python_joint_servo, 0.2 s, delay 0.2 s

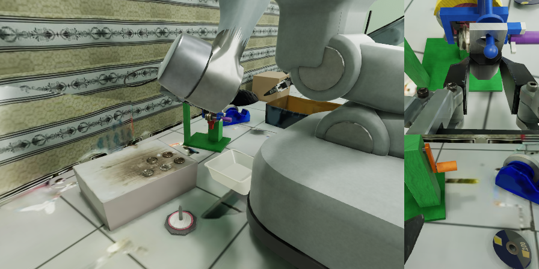R joints -119 55 44 114 30 -3 -11, 305 -326 241, 80 22 -56, 26 -96 0, 101. L joints 62 -53 0 -100 -8 18 41, 387 8 222, 29 -77 -57, -93 -35 0, 26. Camera -261 684 518, 64 -65 -40, -71 -70 0
right.servo_j([-2.075, 0.955, 0.763, 1.991, 0.515, -0.052, -0.190])
right.gripper.move(0.101)
left.servo_j([1.087, -0.930, 0.007, -1.740, -0.148, 0.317, 0.707])
left.gripper.move(0.026)

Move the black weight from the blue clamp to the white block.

left.servo_j([1.122, -0.887, -0.025, -1.766, -0.174, 0.296, 0.718])
left.gripper.move(0.013)
